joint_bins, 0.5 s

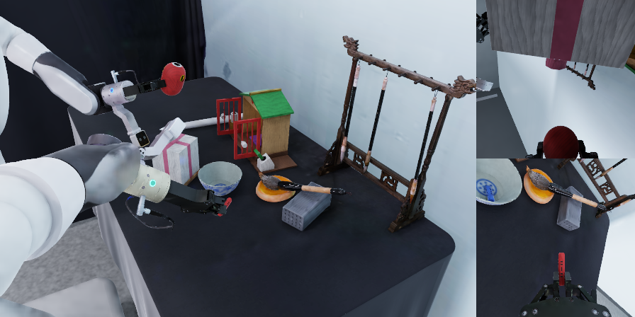R joints 60 72 -98 -130 63 39 -53, 411 -257 113, 78 -6 -62, 43 -66 61, 9. L joints -31 57 73 -100 113 47 13, 430 84 261, 60 -73 34, 80 58 -17, 56. Camera 178 -813 621, 38 75 -54, 90 -45 0

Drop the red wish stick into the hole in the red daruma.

135 127 115 124 45 155 172 0 134 127 121 128 130 125 130 169
